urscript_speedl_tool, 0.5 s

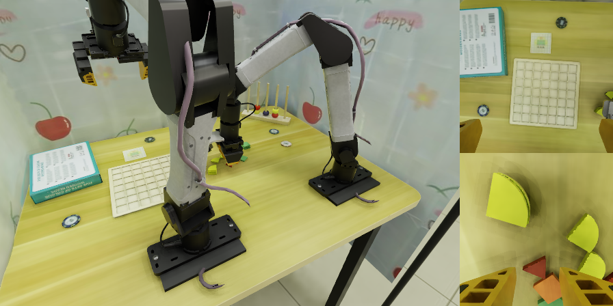R -5 445 633, -5 100 1, -37 -2 93, 34. L -250 163 552, -25 88 40, 87 2 50, 94. Camera 474, 0 56 83, 100 0 0

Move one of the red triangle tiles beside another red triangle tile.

speedl(in_tool([0.000, -0.001, 0.002, 0.00, -0.01, 0.00]), a=5) # right
rq_move(164) # right
speedl(in_tool([0.000, 0.000, 0.000, 0.00, 0.00, 0.00]), a=5) # left
rq_move(0) # left
